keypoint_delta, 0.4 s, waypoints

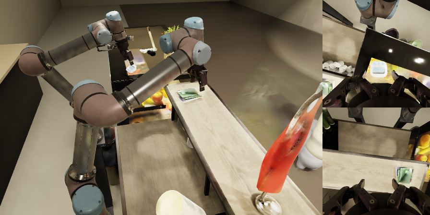R 182 530 933, 17 98 6, -35 0 94, 88. L -205 585 1339, 21 97 13, -53 0 85, 87. Camera 1019, 0 58 82, 100 -1 0

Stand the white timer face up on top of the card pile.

R500502501501500501501500501 L510550509498499504503499496
